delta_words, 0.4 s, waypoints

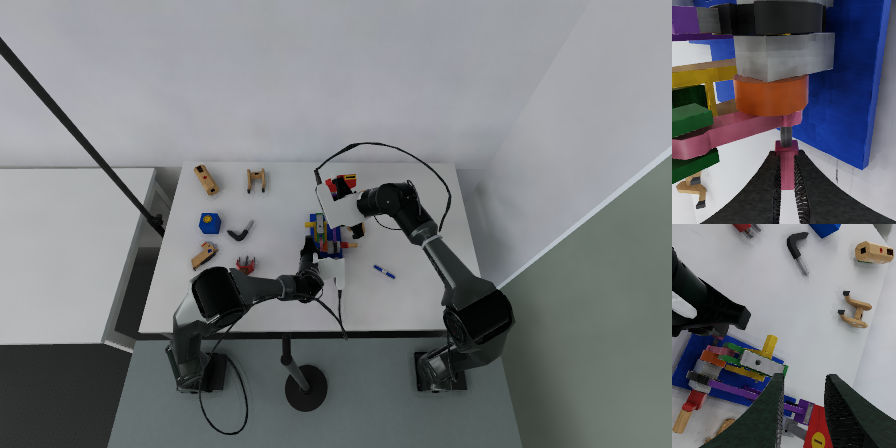R -2 715 444, -59 75 30, -36 -57 74, 26. L -63 936 445, -5 65 76, 5 76 -64, 11. Camera 980, 1 87 50, 100 -1 0

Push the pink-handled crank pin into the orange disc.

R right 0 L right 4 down 1 cw 1 close 11
